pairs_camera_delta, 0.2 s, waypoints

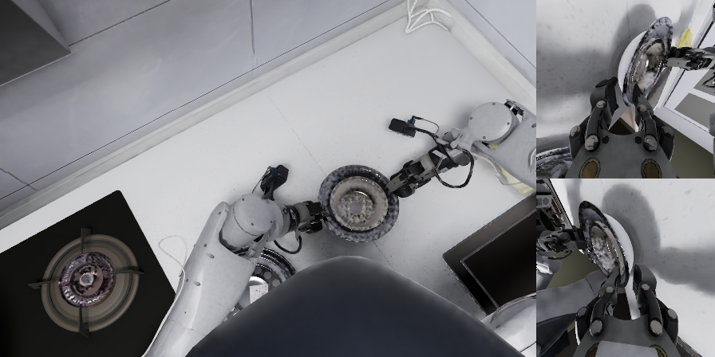R 285 21 952, -67 51 54, 64 4 77, 21. L 123 80 929, 69 -1 72, 62 -51 -60, 24. Camera 938, 0 -38 -93

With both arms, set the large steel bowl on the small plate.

R: position x=-4 y=+5 z=+3 rotation rx=+0.0 ry=-0.2 rz=+0.0 grip=-2 | L: position x=+3 y=+1 z=+5 rotation rx=-0.1 ry=+0.0 rz=+0.1 grip=-3
